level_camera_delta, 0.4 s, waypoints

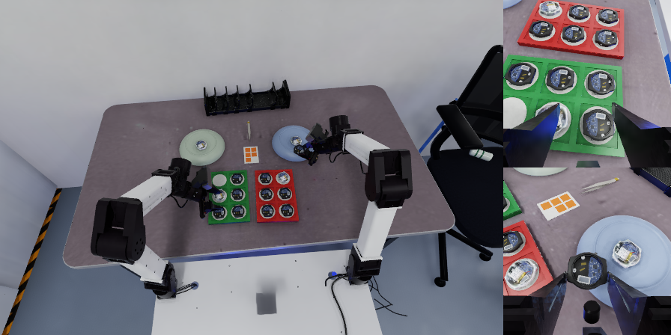R 189 839 636, -61 71 35, 50 1 86, 46. L -127 848 428, 69 72 9, 17 -4 -98, 60. Camera 919, -1 83 55, 100 1 0

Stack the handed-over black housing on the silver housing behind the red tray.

R533504522500511499487 L489508481503499499501
